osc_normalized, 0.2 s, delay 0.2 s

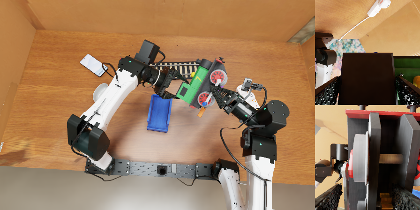R 276 -160 345, 69 71 -10, 34 -45 -83, 57. L 299 -50 278, -18 -89 -42, 78 -39 49, 62. Camera 28 31 901, 31 1 -95, 5 -100 1

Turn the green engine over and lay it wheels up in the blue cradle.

[-0.001, -0.001, 0.005, 0.002, -0.001, 0.006, -0.22, 0.000, 0.005, 0.001, -0.004, 0.005, 0.002, 0.06]
